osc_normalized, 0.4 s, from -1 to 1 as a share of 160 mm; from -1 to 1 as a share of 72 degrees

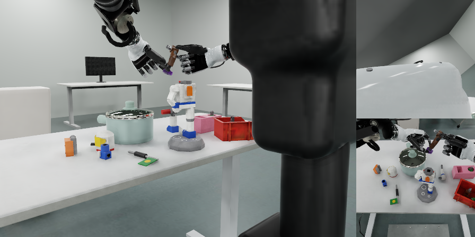R 496 -78 316, 47 70 54, 83 -13 -55, 25, tips -67 134 179, -67 174 195, -65 125 142, -84 131 131, -103 137 119. L 486 -37 248, -39 -82 -42, 92 -39 -9, 26, tips 38 113 195, 42 173 210, 45 124 155, 66 127 146, 87 134 139. Camera -271 556 254, 75 -64 -18, -65 -76 0

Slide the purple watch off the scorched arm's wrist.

[-0.003, 0.004, 0.012, 0.002, -0.003, 0.001, 1.00, 0.000, 0.000, 0.000, 0.000, 0.000, 0.000, 0.000, 0.000, 0.000, 0.000, 0.000, 0.000, 0.000, 0.000, 0.000, 0.005, 0.038, -0.080, 0.000, 0.000, 0.000, 1.00, 0.000, 0.000, 0.000, 0.000, 0.000, 0.000, 0.000, 0.000, 0.000, 0.000, 0.000, 0.000, 0.000, 0.000, 0.000]
